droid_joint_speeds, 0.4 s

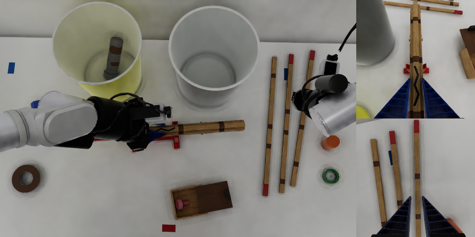R joints -47 -60 50 -79 -57 59 -46, 473 -364 54, 37 -8 -93, -21 -98 0, 23. L joints -78 54 -97 -89 -53 -23 -26, 388 25 92, 6 -67 -74, -100 -9 0, 23. Camera 183 -17 1034, 24 0 -97, 1 -100 0

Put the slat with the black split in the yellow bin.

[0.00, 0.00, 0.00, 0.00, 0.00, 0.00, 0.00, 0.78, 0.02, 0.00, 0.02, 0.01, 0.01, 0.00, 0.02, 1.00]
